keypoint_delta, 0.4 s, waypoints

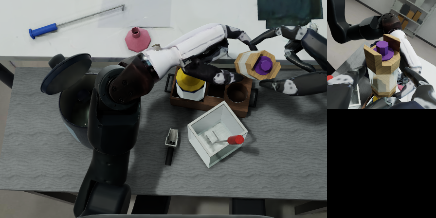R 107 583 260, -95 28 -11, -23 -43 88, 57, tips -1 92 169, -5 166 181, -10 98 117, -31 99 119, -48 100 120. L 90 634 285, 81 48 -35, 53 -30 79, 41, tips -8 106 159, -6 171 167, 8 110 110, 33 113 109, 41 115 111. Camera 849, -8 95 31, 100 8 0

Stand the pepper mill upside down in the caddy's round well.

R499498499492487533508518468t500503499i501490501 L500500500478512467522487533t500499500i500500500m500500500
